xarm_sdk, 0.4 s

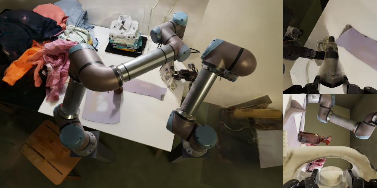R 467 -232 107, -5 96 27, -15 -27 95, 55. L 498 -207 227, 0 0 -100, -18 98 0, 44. Camera -192 -32 1053, 47 2 -88, 0 -100 -2
right.set_servo_cartesian([466.6, -232.2, 107.0, 74.1, 9.2, -179.8])
right.set_gripper_position(538)
left.set_servo_cartesian([497.5, -206.6, 227.2, 179.8, 0.2, -169.5])
left.set_gripper_position(428)

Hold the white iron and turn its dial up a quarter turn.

right.set_servo_cartesian([466.5, -223.4, 106.5, 71.5, 8.9, -179.7])
right.set_gripper_position(539)
left.set_gripper_position(42)
